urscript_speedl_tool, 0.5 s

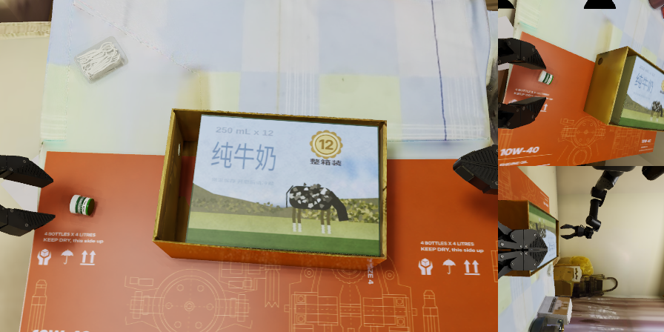R 268 654 211, -98 -2 18, 18 0 98, 0. L -318 743 190, 53 85 4, 19 -8 -98, 52. Camera 845, -2 95 31, 100 2 0

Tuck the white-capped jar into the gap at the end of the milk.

speedl(in_tool([0.000, 0.000, 0.000, 0.00, 0.00, 0.00]), a=5) # right
rq_move(255) # right
speedl(in_tool([0.012, -0.017, 0.014, -0.01, -0.84, 0.48]), a=5) # left
rq_move(132) # left
